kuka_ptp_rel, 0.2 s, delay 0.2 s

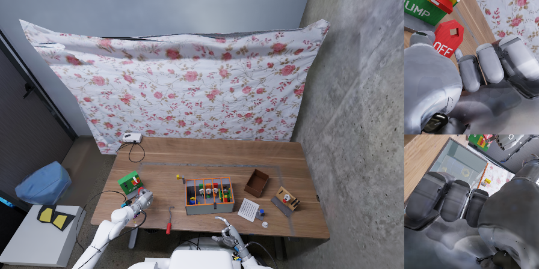R joints -97 -32 -16 -100 4 52 -3, 264 -58 137, 14 99 -1, -98 14 13, 94, tips -65 -110 234, -63 -222 232, -22 -137 133, -3 -139 130, 16 -145 125. L joints 103 61 -29 -126 123 -26 14, 464 388 132, 80 52 -31, 52 -85 -8, 41, tips -77 139 222, -78 191 222, -35 144 124, -15 144 123, 4 153 118. Camera -81 -19 1332, 65 3 -76, 3 -100 -2

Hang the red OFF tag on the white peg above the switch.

L: PTP_REL {A1 -1.26, A2 -1.99, A3 7.02, A4 1.89, A5 10.19, A6 8.71, A7 -5.13}
L: GRIP(33.6)
